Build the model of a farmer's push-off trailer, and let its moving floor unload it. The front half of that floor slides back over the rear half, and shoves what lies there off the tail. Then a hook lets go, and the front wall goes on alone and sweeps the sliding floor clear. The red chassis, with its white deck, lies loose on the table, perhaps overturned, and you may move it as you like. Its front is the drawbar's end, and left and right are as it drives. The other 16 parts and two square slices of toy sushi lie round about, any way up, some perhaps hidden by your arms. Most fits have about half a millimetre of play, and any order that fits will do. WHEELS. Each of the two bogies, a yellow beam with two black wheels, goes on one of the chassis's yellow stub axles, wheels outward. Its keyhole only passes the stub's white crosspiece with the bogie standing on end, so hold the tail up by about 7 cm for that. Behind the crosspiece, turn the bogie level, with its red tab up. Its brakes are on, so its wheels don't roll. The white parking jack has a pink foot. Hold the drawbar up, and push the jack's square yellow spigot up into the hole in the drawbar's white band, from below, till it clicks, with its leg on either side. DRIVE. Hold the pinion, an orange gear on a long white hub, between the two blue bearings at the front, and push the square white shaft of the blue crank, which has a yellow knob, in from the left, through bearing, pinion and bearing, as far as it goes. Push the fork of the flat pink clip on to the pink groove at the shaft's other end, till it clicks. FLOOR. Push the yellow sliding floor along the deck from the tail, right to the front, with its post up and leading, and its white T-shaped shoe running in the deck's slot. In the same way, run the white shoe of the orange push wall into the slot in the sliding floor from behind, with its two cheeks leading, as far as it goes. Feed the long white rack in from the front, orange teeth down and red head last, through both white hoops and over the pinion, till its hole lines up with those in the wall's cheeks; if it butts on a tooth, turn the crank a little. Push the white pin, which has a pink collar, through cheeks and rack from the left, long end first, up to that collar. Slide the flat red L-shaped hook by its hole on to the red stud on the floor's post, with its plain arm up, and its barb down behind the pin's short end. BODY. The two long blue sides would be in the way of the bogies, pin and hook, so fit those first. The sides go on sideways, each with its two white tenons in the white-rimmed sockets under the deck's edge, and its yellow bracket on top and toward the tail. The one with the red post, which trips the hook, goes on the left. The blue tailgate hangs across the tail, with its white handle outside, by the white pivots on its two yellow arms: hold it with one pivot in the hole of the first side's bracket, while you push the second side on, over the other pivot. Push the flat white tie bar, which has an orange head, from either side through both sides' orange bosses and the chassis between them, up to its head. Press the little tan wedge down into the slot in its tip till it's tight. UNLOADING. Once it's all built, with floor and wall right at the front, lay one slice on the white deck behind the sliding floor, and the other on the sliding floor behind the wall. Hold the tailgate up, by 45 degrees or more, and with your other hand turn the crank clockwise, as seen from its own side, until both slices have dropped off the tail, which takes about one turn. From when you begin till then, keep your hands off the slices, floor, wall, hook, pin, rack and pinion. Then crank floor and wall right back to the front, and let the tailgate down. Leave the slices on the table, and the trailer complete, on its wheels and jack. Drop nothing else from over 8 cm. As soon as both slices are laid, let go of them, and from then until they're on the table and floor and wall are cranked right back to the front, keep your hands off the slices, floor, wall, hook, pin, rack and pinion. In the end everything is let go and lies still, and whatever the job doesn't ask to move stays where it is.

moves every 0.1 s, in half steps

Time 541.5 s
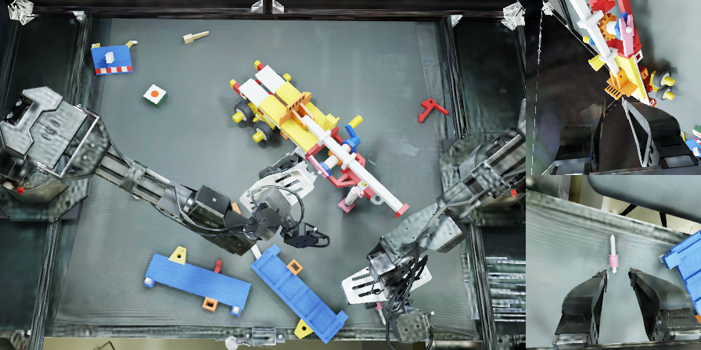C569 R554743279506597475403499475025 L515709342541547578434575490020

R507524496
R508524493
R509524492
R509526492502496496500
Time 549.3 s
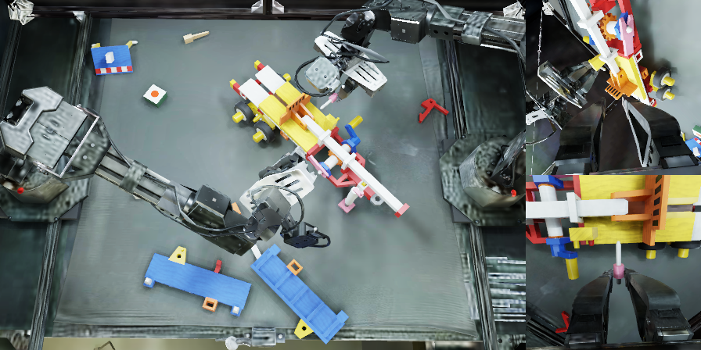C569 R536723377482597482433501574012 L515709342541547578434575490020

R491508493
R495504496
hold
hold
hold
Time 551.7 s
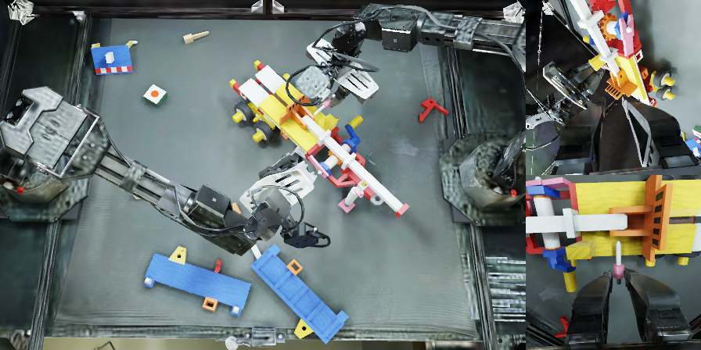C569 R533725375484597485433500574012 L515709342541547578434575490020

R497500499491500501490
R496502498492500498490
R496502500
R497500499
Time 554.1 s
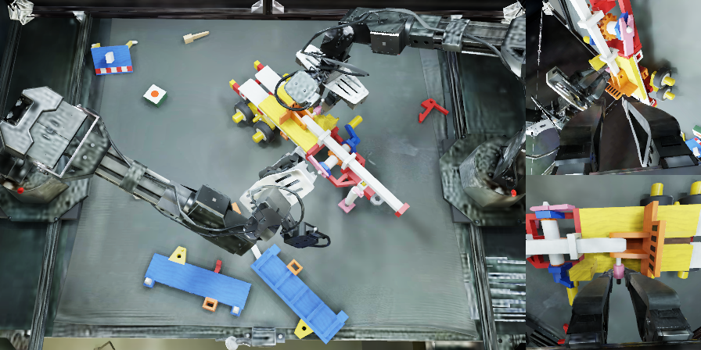C569 R529725371484597481433504574012 L515709342541547578434575490020

R499504503
R502506499
R502504499
R505502497
R505500497
R503496498
R501496497
R500496500
R498496501
R495498503
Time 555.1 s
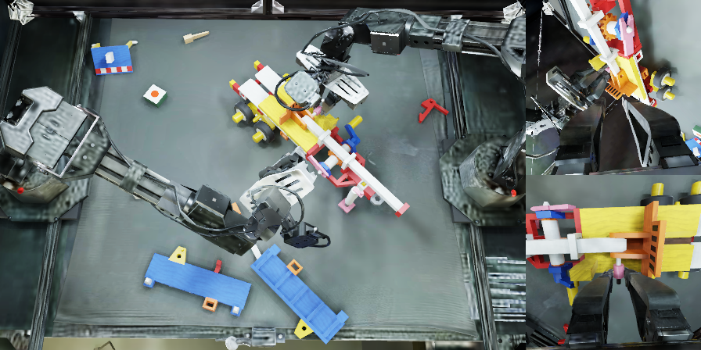C569 R529725371484597481433504574012 L515709342541547578434575490020

R497500502
R496500500
R496502498
R495502496
R495500496
R493502492
R492500491
R490500492
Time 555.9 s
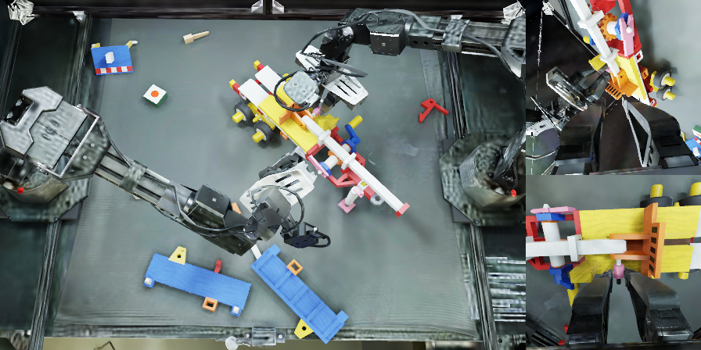C569 R528725371484597481433504574012 L515709342541547578434575490020

R490502492
R490500492
R490502492
R489502493
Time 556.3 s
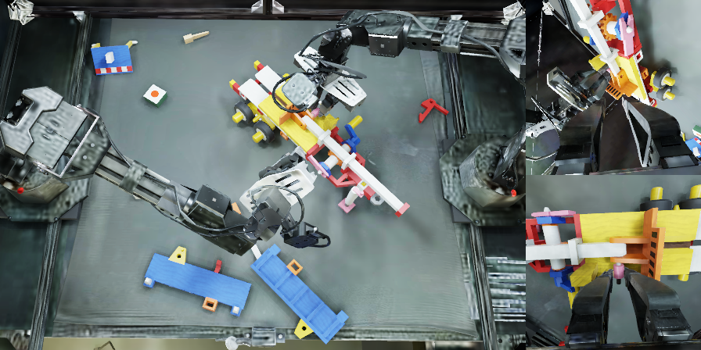C569 R528725370484597481433504574012 L515709342541547578434575490020

R490500492
R493500492
R493500497
R495500496
R492500495
R495500496
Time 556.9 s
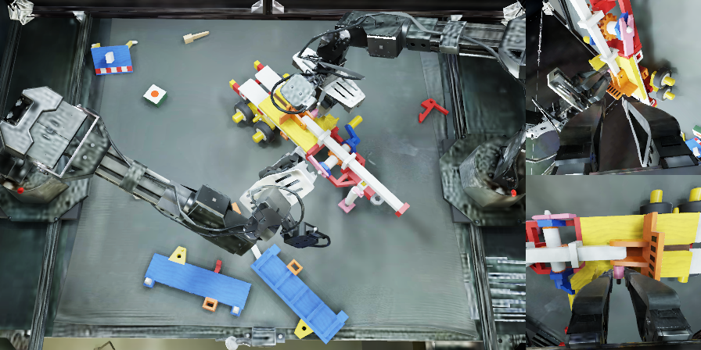C569 R527725370484597481433504574012 L515709342541547578434575490020

R496500498
hold
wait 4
R500500500500500500514
R500500500500500500508
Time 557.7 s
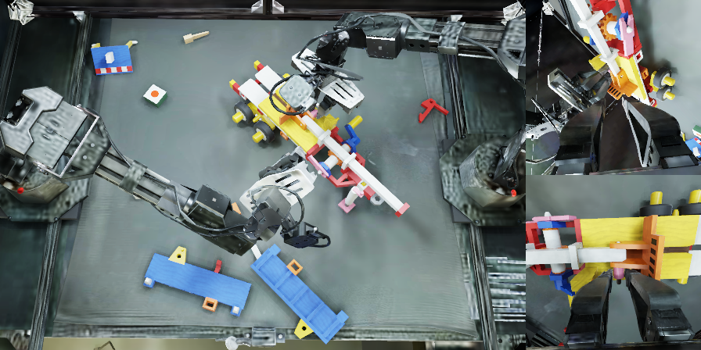C569 R526725369484597481433504574016 L515709342541547578434575490020

R500500500500498500505
hold
hold
hold
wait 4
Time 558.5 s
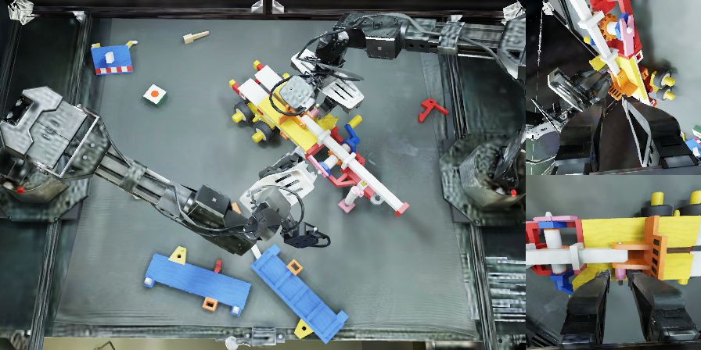C569 R526725369485597481432504574018 L515709342541547578434575490020

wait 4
R501490502
R502480503
R505462509
R509452511
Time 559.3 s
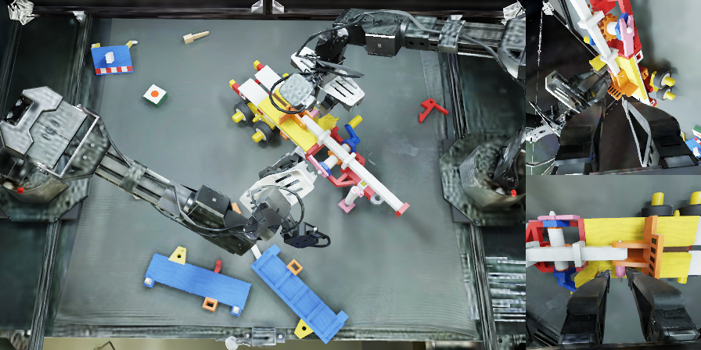C569 R527723369486597480432505573018 L515709342541547578434575490020

R525454527501512502500
R540460539503522501500
R558476550504532500500
R570490547502536496500
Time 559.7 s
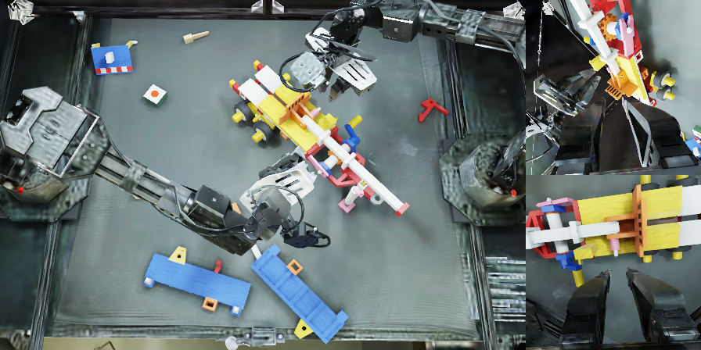C569 R533717376484597483442504581018 L515709342541547578434575490020

R560498534501528497500
R563502532501530497500
R571504532502532496500
R567502530502530496500
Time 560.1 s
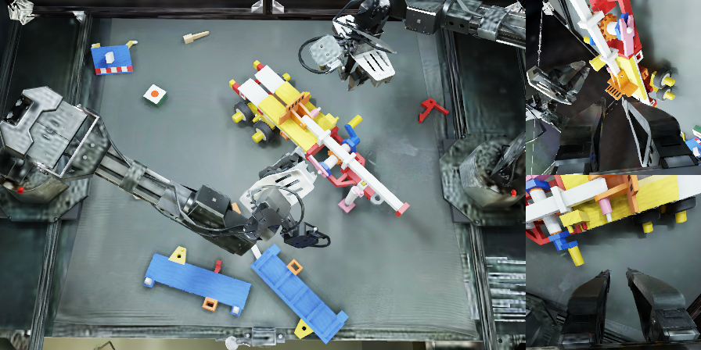C569 R543718382483598487457504590018 L515709342541547578434575490020

R570504528501532497500
R575506525501536497500
R568508520501532497500
R570510516502534496500
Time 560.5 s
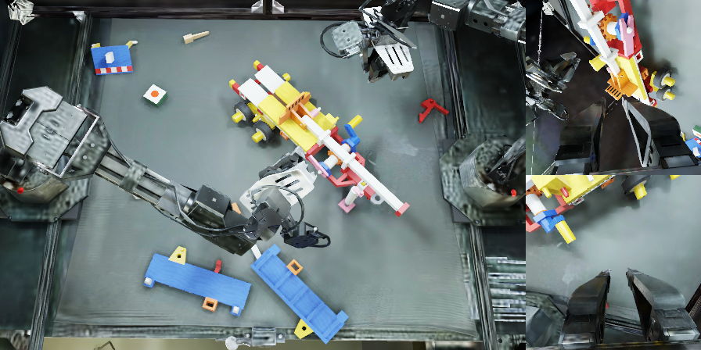C569 R555718387482598491475504597018 L515709342541547578434575490020

R576512515501536495500
R565510512500530496500
R570514507500532496500
R578516505500536496500
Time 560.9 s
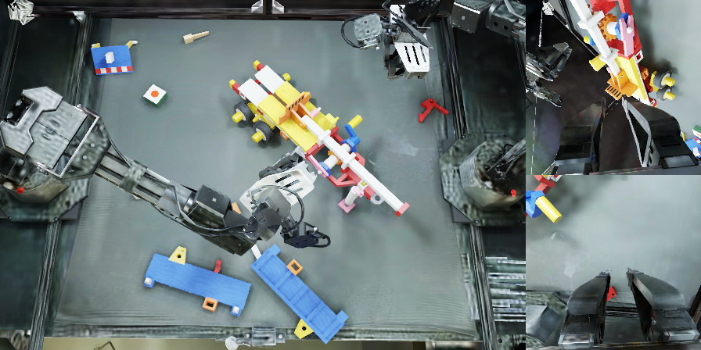C569 R566720390483598495494504600018 L515709342541547578434575490020

R565514503501530497500
R567516499500532496500
R574520495500536496500
R562518495500530496500
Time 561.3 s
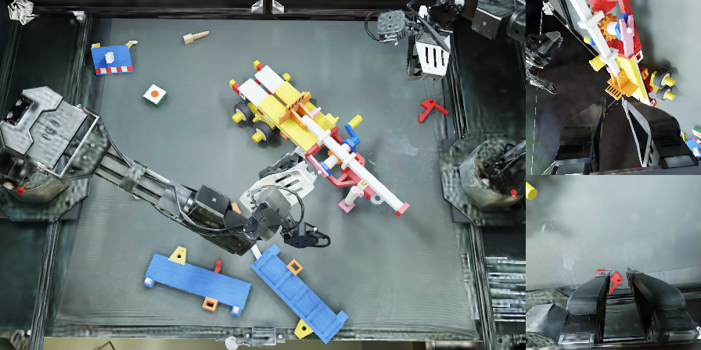C569 R577721390484599499514503599018 L515709342541547578434575490020

R565520492500532496500
R573524486500538496500
R558520488499530498500
R561524485498532497500
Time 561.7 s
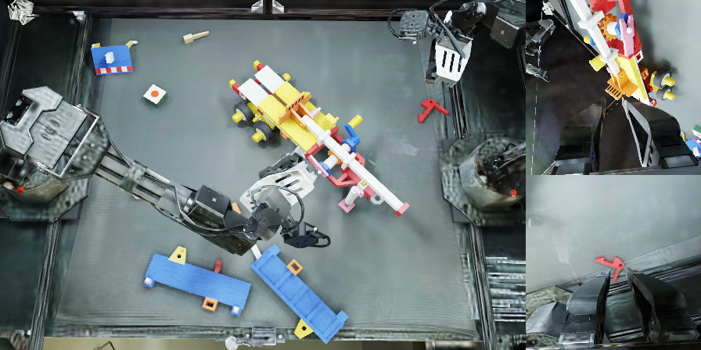C569 R587724389485599503532502595018 L515709342541547578434575490020

R567530476498538497500
R554524482498530497500
R553526480500530496500
R554530473498532497500
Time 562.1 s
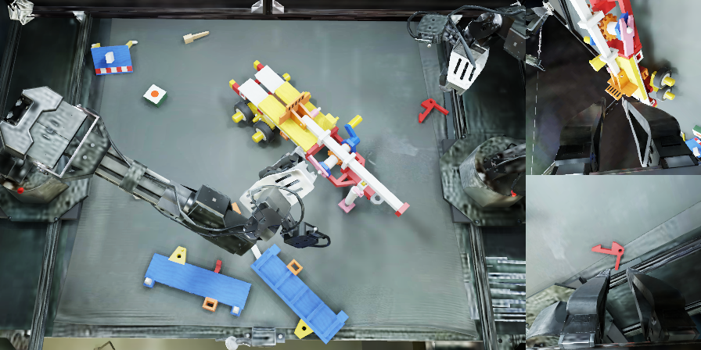C569 R596727387487599506549501587018 L515709342541547578434575490020

R550528475498528497500
R539532479498524497500
R528536481498518497500
R525538480496516498500
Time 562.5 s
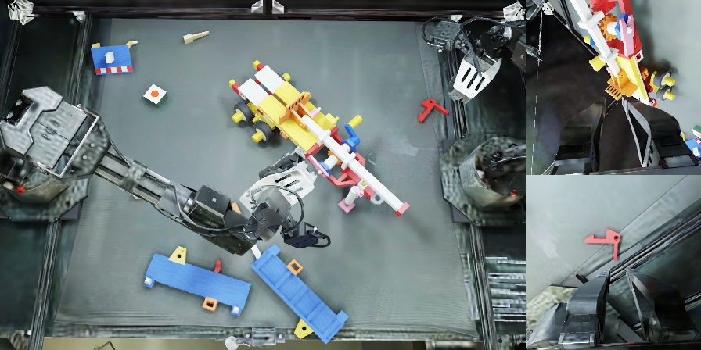C569 R602731384489599508560500580018 L515709342541547578434575490020

R523532484496514498500
R515530486496510498500
R508528490496504498500
R506528490
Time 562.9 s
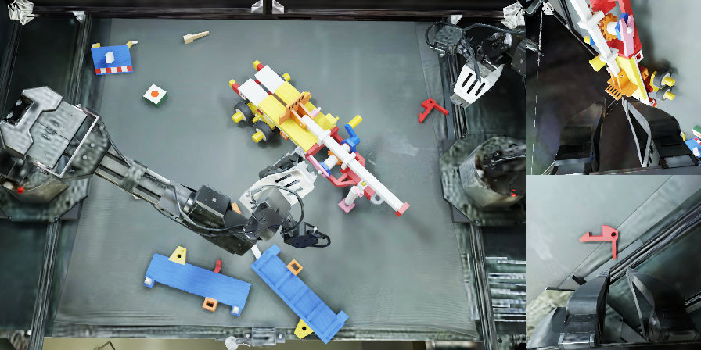C569 R604734384490599509563499577018 L515709342541547578434575490020

R506528490
R503528489
R502526492
R502522487
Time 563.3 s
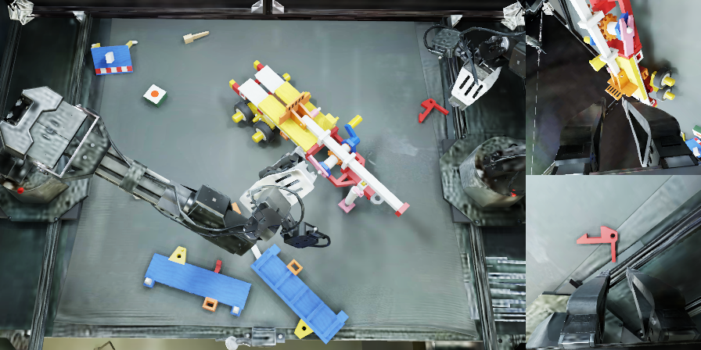C569 R604737384490599509564499577018 L515709342541547578434575490020

R502518487
R503514486
R503514486
R503512486
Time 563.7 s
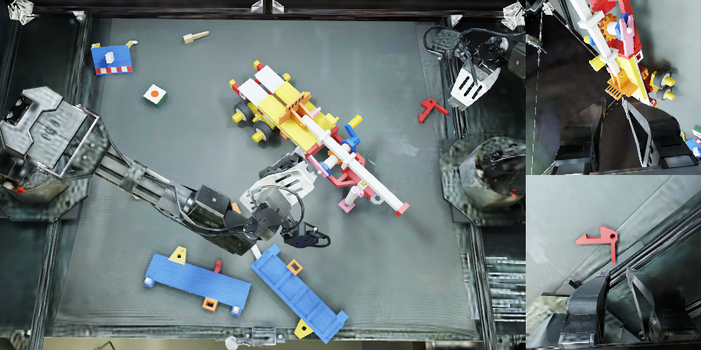C569 R604737384491599509564499577018 L515709342541547578434575490020

R503512486
R502508492
R501504495
R500504496
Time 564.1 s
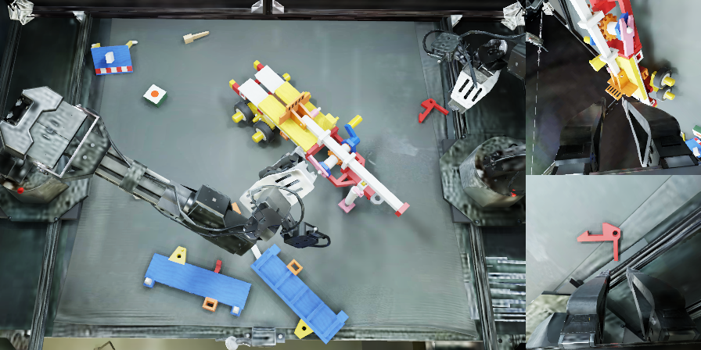C569 R604738383491599507564500577018 L515709342541547578434575490020

hold
hold
hold
R498506501
R499510503
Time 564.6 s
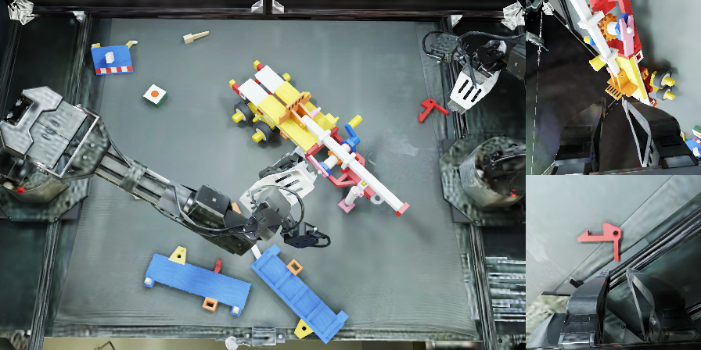C569 R604739383491599507564501577018 L515709342541547578434575490020

R498514501
R497512502
R497514502
R498512504
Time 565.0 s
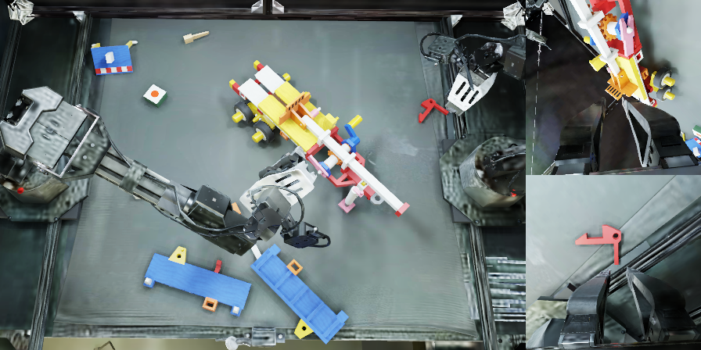C569 R604741383491599507564500577018 L515709342541547578434575490020

R497514502
R497514502502500499500
R497514502
R497514502
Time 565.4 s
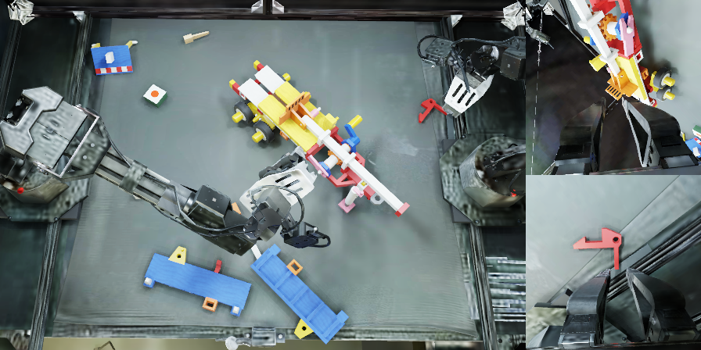C569 R603744383492599507564500577018 L515709342541547578434575490020

R498514501
R498514501
R498514501
R500514500
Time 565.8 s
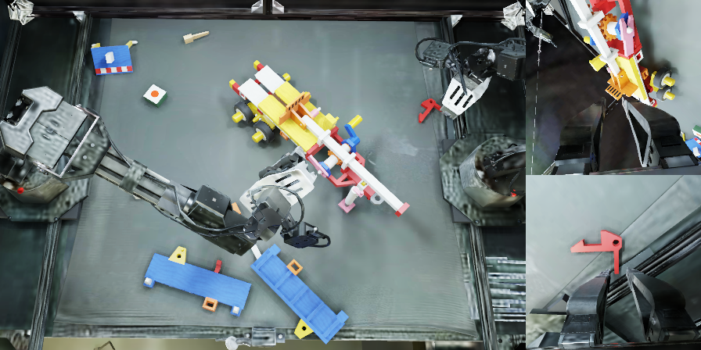C569 R603746384492599508564499577018 L515709342541547578434575490020

R500514500
R498514501
R500514500
R502514499
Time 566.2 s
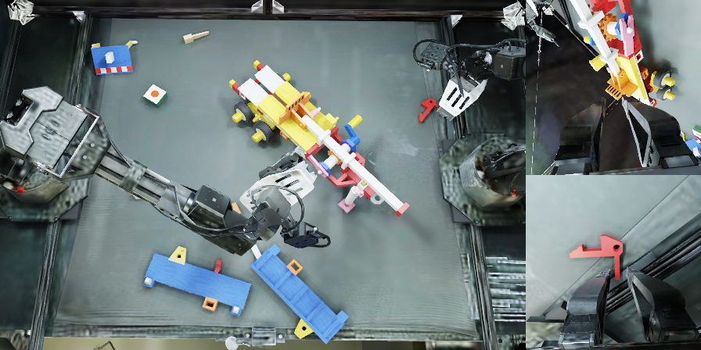C569 R602748384491599508565500576018 L515709342541547578434575490020

R500500500
R500500500
hold
hold
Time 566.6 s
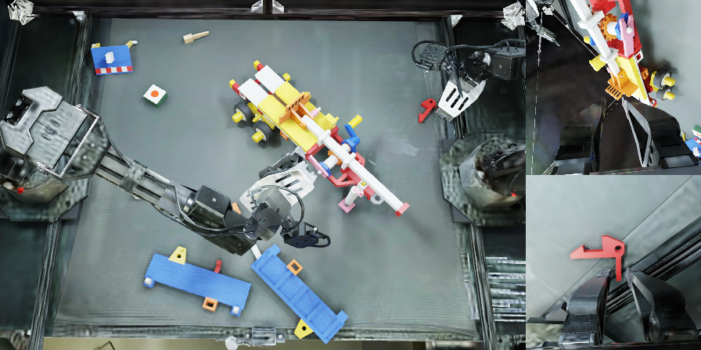C569 R602749384491599508564500577018 L515709342541547578434575490020

R503500501500500500481
R503500501500502500481
R501500502500502500493
hold
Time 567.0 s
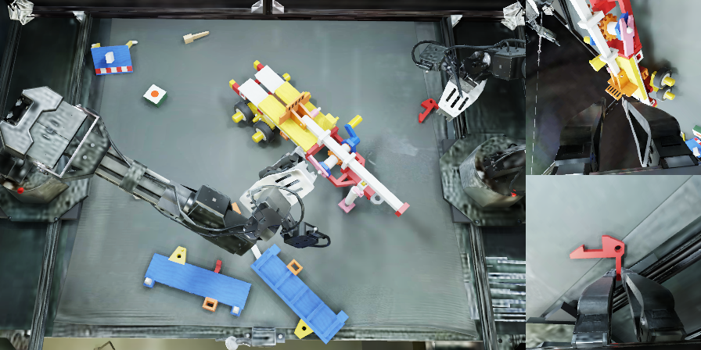C569 R602749384491599507564500577004 L515709342541547578434575490020

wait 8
R501488502
R501478502
R499464503
R497452507
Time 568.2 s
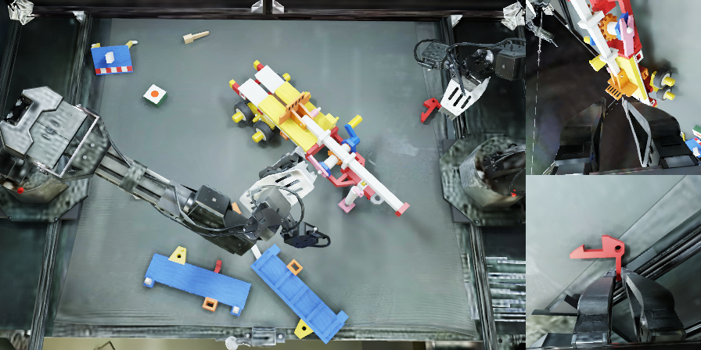C569 R603746383492599506564500576004 L515709342541547578434575490020

R491440505498504501496
R483434503492508502496
R469428500483514503496
R459424497474518504496
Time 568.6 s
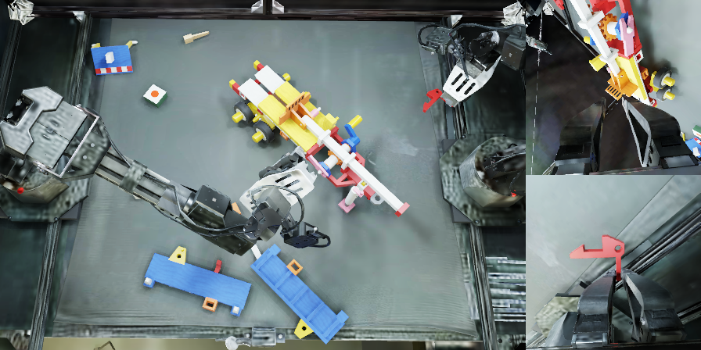C569 R601735383492600499571507570004 L515709342541547578434575490020

R452428494469520502496
R451434492466520502496
R450438490466520502496
R448440491467520503496
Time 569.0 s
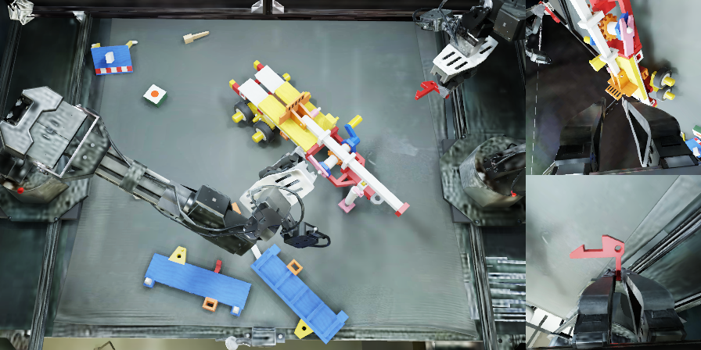C569 R593725381490597479581520555004 L515709342541547578434575490020

R448444491467520503496
R448448491465520504496
R447450490465522504496
R447452490466522506496
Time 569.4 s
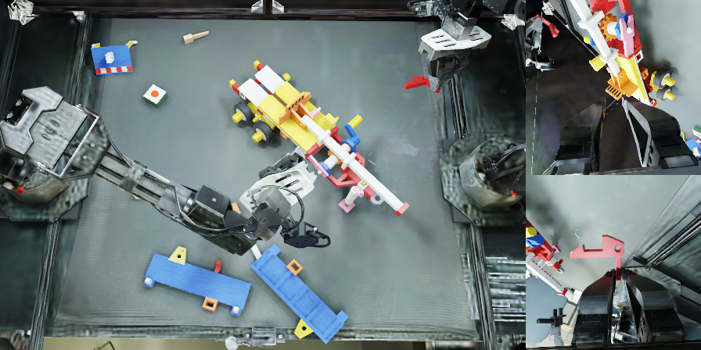C569 R586717379485590460588531535004 L515709342541547578434575490020

R448456487466520506496
R449458489465520504496
R447460490467522503496
R447464490468522505496
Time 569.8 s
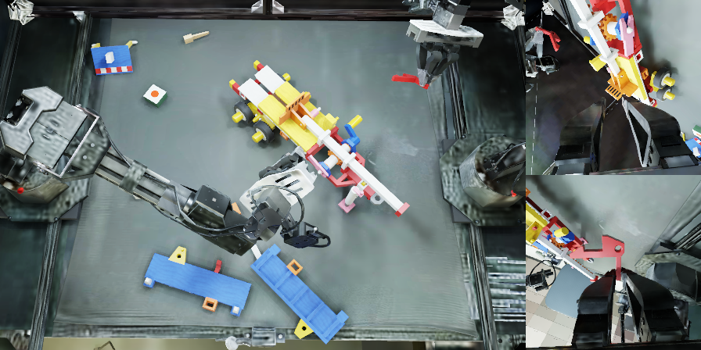C569 R578711378477580445592536513004 L515709342541547578434575490020

R446466488466520506496
R448468487466520506496
R448472487466520506496
R448474487467522508496
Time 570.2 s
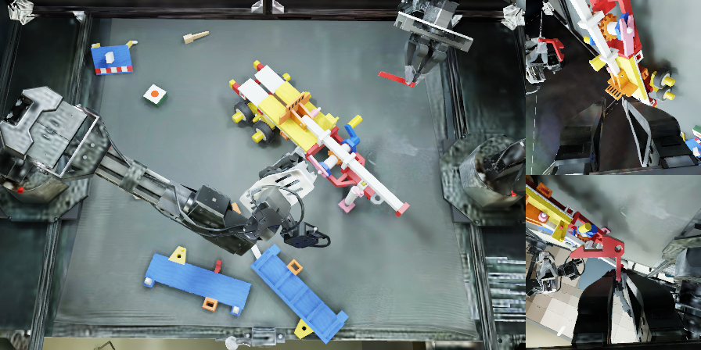C569 R571708376468568434593537492004 L515709342541547578434575490020

R448476487467522508496
R448480487466522506496
R450486486466522506496
R450488483466522506496
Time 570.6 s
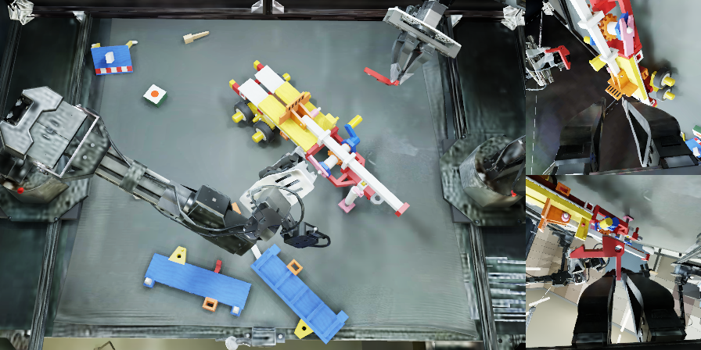C569 R562706376454551428588533467004 L515709342541547578434575490020

R451492480464522505496
R451494480464522505496
R451498480464524505496
R451502480465524504496
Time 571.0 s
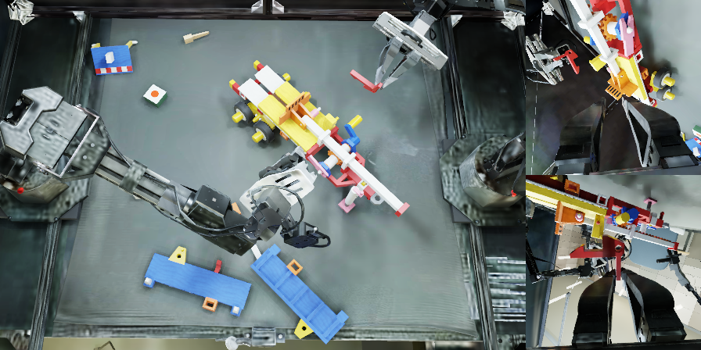C569 R554707374442535427581524447004 L515709342541547578434575490020

R451506480464524505496
R451510480465524507496
R454512481468520505496
R462512483474516504496
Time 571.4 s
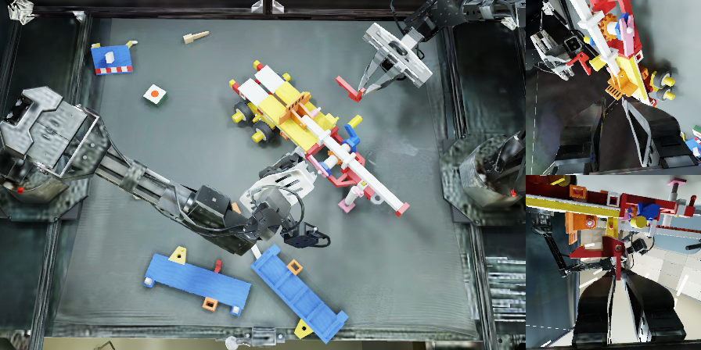C569 R546710373430520431572513432004 L515709342541547578434575490020

R470510485479514503496
R477506486484510505496
R483502487490504503496
R487500482
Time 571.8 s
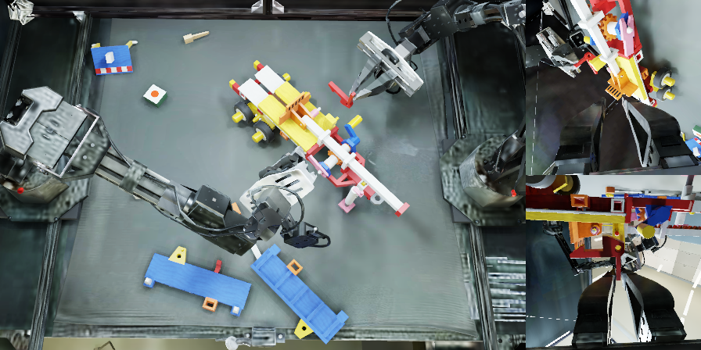C569 R543713372426514434567506426004 L515709342541547578434575490020

R489502481
R489502481
R490502480
R489500481
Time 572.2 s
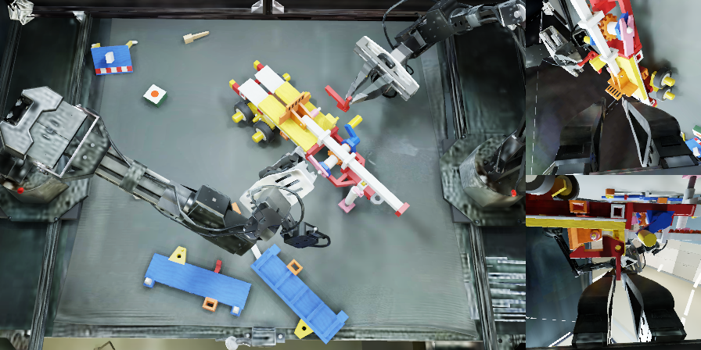C569 R541714371426514434567506426004 L515709342541547578434575490020

R492498484
R495494487
R498492489
R498492489
R498492489
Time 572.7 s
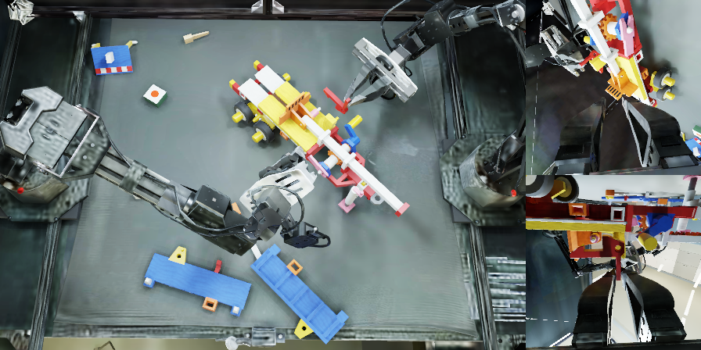C569 R541715370426513434567506426004 L515709342541547578434575490020

R498490489
R499492491
R499492494
R498494497
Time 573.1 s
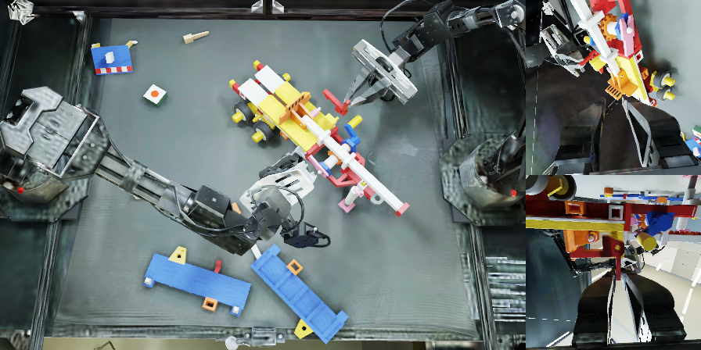C569 R541715369427512433568506427004 L515709342541547578434575490020

R499494498
hold
hold
hold
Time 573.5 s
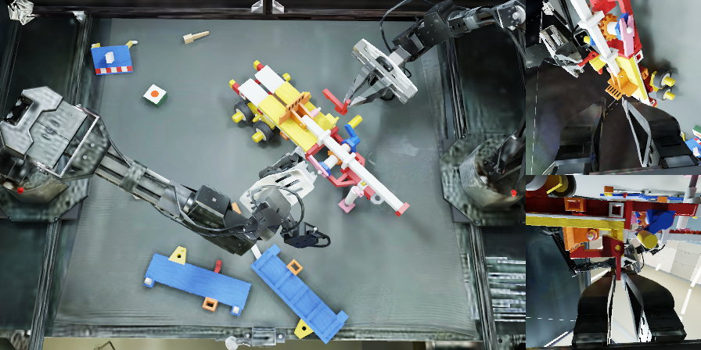C569 R541714369427512433568507427004 L515709342541547578434575490020

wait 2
R498502497
R493506492499500503496
R494504494
R491504493
R490506492
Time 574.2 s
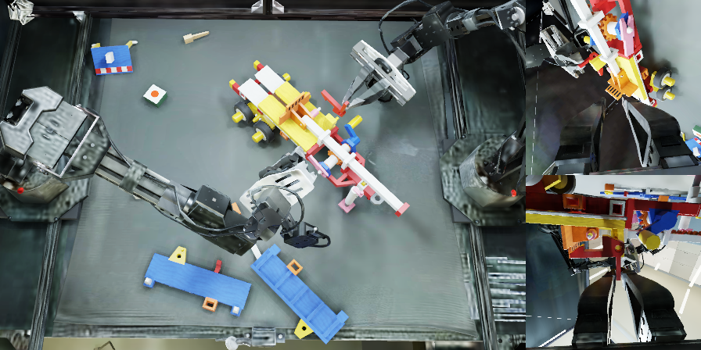C569 R540714368426511433568509427004 L515709342541547578434575490020

R493506492
R493506492
R491504493
R492504495
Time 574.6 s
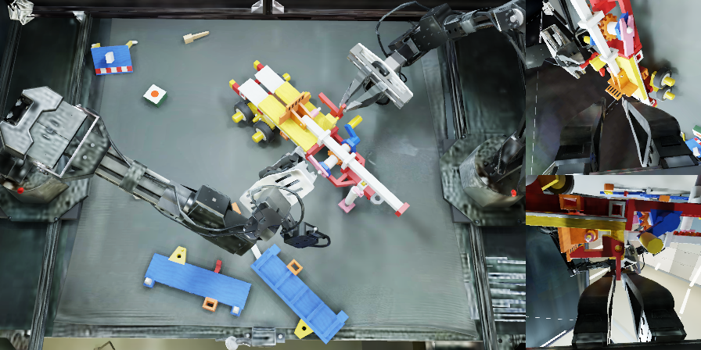C569 R538714366426511433568508427004 L515709342541547578434575490020

R495504499
R497504499
hold
hold
R500504500
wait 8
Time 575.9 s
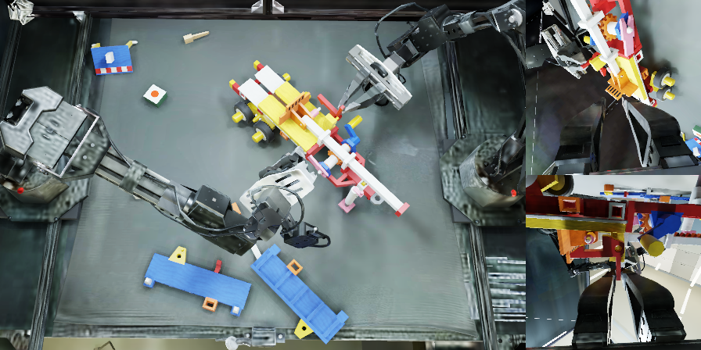C569 R538714366426511433568508427004 L515709342541547578434575490019

hold
R497500499
R496500498
R493500497
R493500497
R494500494
R494500494
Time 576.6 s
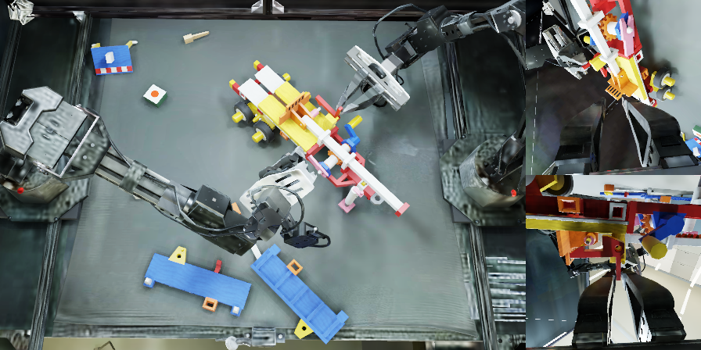C569 R537715365427511433568508427004 L515709342541547578434575490019

R494500494
R494500494
R494500494
R494500494
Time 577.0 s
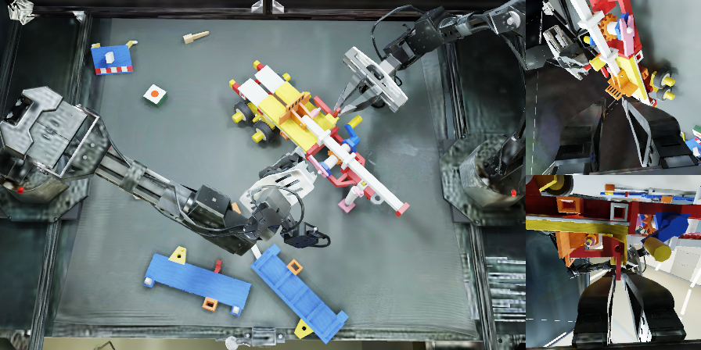C569 R536715365426511433568508427004 L515709342541547578434575490019

R496498493
R495500491
R496498493
R495498491
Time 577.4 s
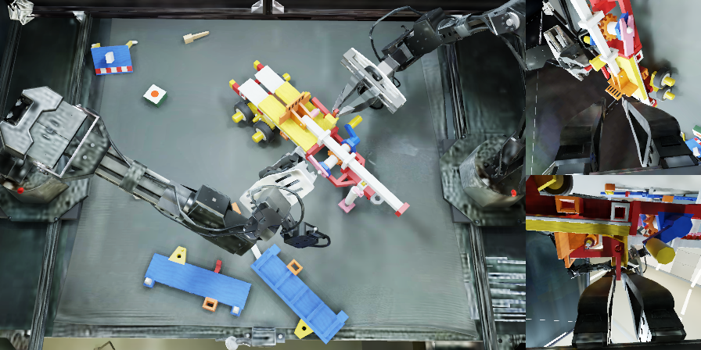C569 R535715364426511433567508427004 L515709342541547578434575490019

R497498495
R497498495
R499498494
R499500494
R499500494
R499500494
R500500500
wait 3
R500500500500500500515
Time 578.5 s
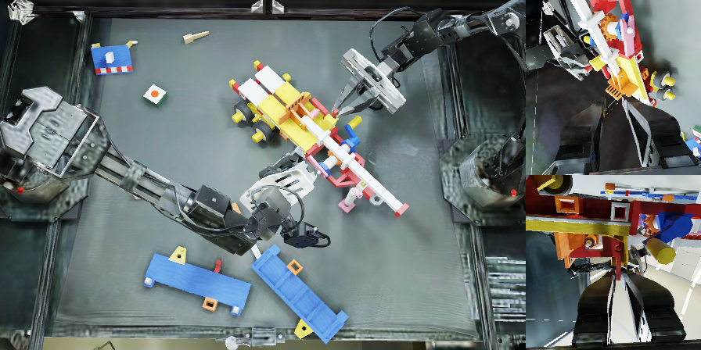C569 R534714364426511434567508426006 L515709342541547578434575490019

R500500500500500500515
R502500499500500500512
R502502496
R502502496
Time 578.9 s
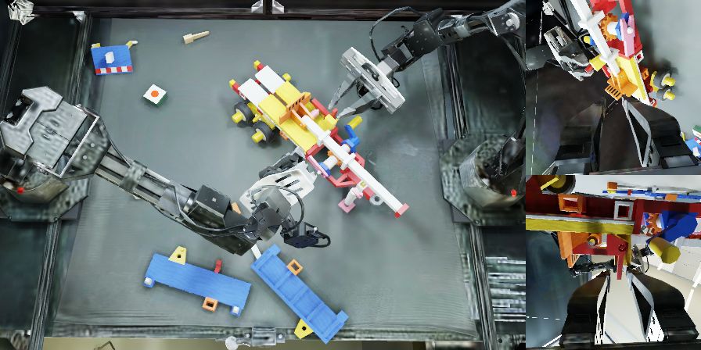C569 R534714365425510434566508426018 L515709342541547578434575490019

R503502498
R502504496
R502502496
R502502496
R503502498
R502502496
R504502495
R504502495
R502502496
R502502496
R509502504 L500504488497506507520
R518500510 L500508477495514515520
R529498522 L500514461492524521512
